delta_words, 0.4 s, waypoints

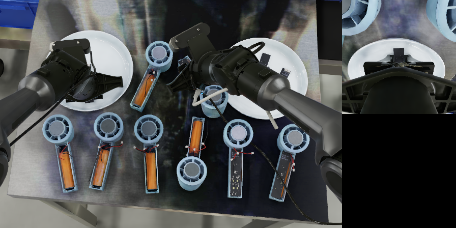R 54 806 403, -27 86 43, -85 0 -53, 29. L -174 841 366, -3 96 27, -99 1 -12, 18. Camera 859, 1 94 35, 100 -1 0

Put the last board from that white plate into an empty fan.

R right 1 up 7 away 1 tipnear 1 tipright 1 L left 1 down 6 near 3 tipnear 1 close 18
